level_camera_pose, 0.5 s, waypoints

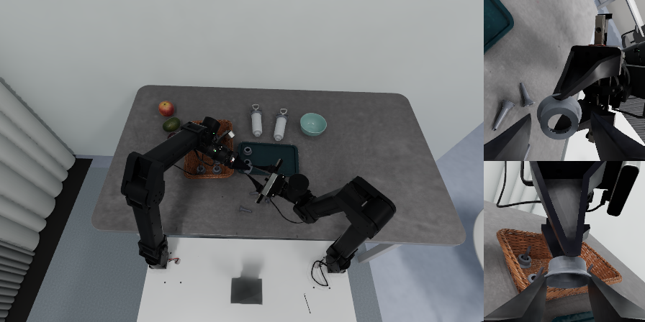R 40 795 464, -82 5 57, 49 -43 76, 32. L 17 783 473, 85 46 -24, 25 -77 -59, 47. Camera 953, 1 84 54, 100 -1 0
R510699366418505557549457576032 L504696368585546476525423441047

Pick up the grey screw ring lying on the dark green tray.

R510699366418505557550457576000 L504696368585546476525423441000
